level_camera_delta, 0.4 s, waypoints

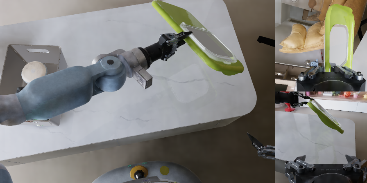R 366 774 148, -37 59 72, 89 1 45, 104. L 165 750 436, 83 18 53, -2 96 -29, 14. Camera 1016, 0 95 31, 100 0 0

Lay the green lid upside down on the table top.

R501500500 L478455485459484477486
